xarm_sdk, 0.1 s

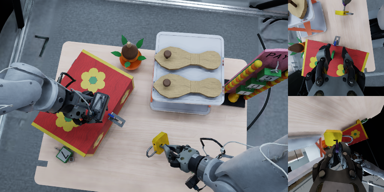R 257 -74 120, 29 71 -64, -68 63 38, 8. L 334 148 228, -4 -62 -78, -98 17 -9, 32. Camera 230 0 943, 24 3 -97, 12 -99 0
right.set_servo_cartesian([257.1, -74.3, 119.7, 149.5, 41.6, -154.3])
right.set_gripper_position(59)
left.set_servo_cartesian([334.1, 147.6, 228.0, -173.5, -38.1, -104.1])
left.set_gripper_position(226)

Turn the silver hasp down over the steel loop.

right.set_servo_cartesian([257.2, -74.3, 119.8, 149.5, 41.6, -154.3])
right.set_gripper_position(0)
left.set_servo_cartesian([339.9, 142.4, 217.6, -176.1, -36.1, -108.0])
left.set_gripper_position(222)
